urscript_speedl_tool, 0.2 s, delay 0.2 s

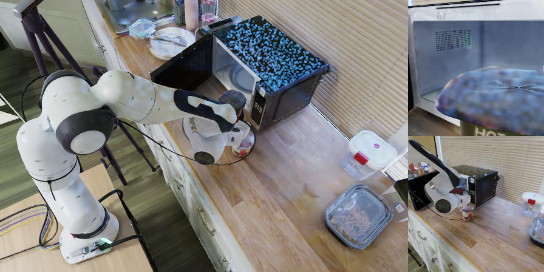R 113 859 739, 34 31 89, 94 0 -35, 82. Camera 983, 0 82 57, 100 0 0

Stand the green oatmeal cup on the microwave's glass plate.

speedl(in_tool([0.027, -0.090, 0.116, 0.05, 0.01, -0.01]), a=5)
rq_move(27)
